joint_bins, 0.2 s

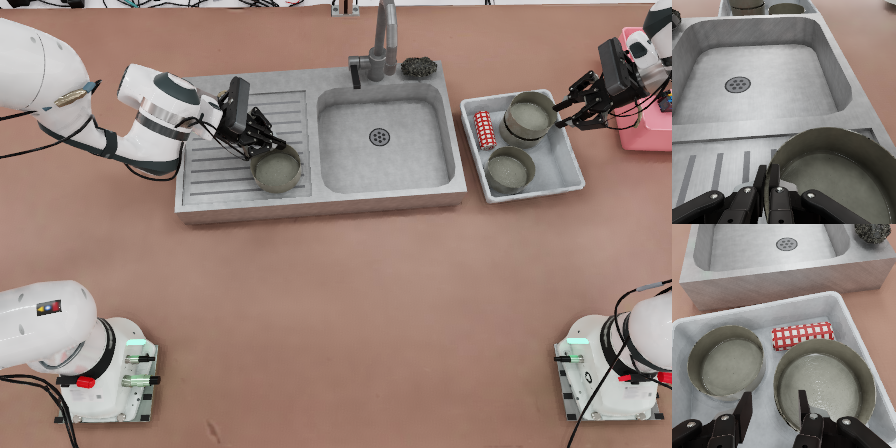R joints 4 14 -15 -129 51 123 -133, 516 -483 142, 3 61 -79, 100 -4 0, 43. L joints 14 26 -42 -131 -73 150 135, 463 171 112, -1 -77 -64, -100 1 0, 8. Camera -99 33 1037, 36 1 -93, 0 -100 -1

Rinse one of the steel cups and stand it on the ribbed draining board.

128 128 128 128 128 128 128 123 128 128 128 128 128 128 128 12
